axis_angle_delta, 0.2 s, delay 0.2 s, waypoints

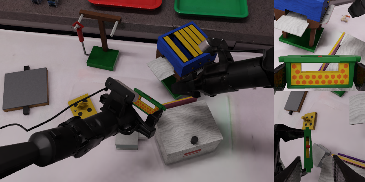R 349 -50 211, 14 77 -63, 56 -58 -59, 39. L 319 29 153, 67 -56 -49, -57 -81 14, 85. Camera 2 15 752, 51 6 -86, 11 -99 0

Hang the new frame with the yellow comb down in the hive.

right position: -0.7 0.6 0.6; rotation: 0.77 0.49 0.41 2.9; gripper: 4.0
left position: 0.4 -2.1 1.7; rotation: -0.63 -0.67 -0.39 5.4; gripper: 4.4
